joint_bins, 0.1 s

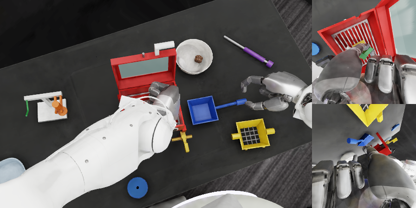R joints 99 -69 -65 93 -55 -33 22, 411 -315 87, 17 59 -79, -97 23 -3, 29, tips -52 -75 198, -46 -110 197, -24 -75 100, -4 -78 94, 14 -85 84. L joints 111 -12 -44 98 -130 14 -1, 480 -38 152, 63 22 -75, 25 -97 -8, 12, tips -41 87 193, -43 108 194, -22 76 100, -2 78 94, 15 87 84. Camera 225 53 964, 29 -11 -95, -37 -93 0

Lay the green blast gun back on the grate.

128 128 128 128 128 128 128 81 128 128 128 128 128 128 128 128 128 128 128 128 128 128 128 128 128 128 128 129 127 129 0 128 128 128 128 128 128 128 128 128 128 128 128 128 128 128
